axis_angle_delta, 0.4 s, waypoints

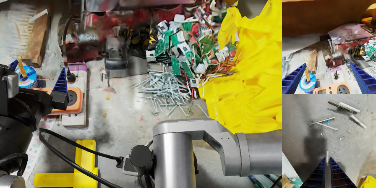R 244 -72 13, 0 0 -100, 99 -16 1, 13. L 445 227 192, 96 -13 -26, -14 -99 -2, 103. Camera 148 -2 835, 35 1 -94, 3 -100 0

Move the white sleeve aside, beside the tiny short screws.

right position: -0.2 0.0 0.2; rotation: 0.37 0.69 -0.62 0.1; gripper: 0.0
